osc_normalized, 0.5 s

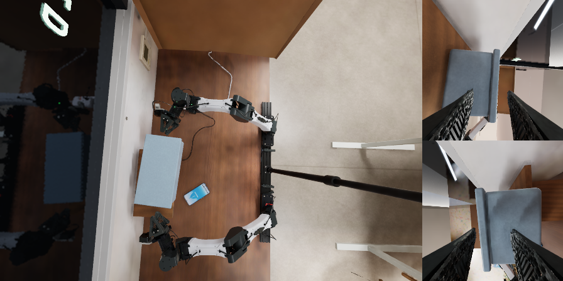R 598 -180 279, 41 91 1, -9 5 -100, 55. L 608 233 290, 44 -90 3, 4 6 100, 55. Camera 356 -51 1122, 1 -11 -99, -100 -5 0

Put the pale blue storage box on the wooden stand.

[0.003, -0.006, 0.045, 0.018, 0.056, 0.019, -0.24, -0.010, 0.046, 0.149, -0.010, 0.004, 0.029, -0.23]
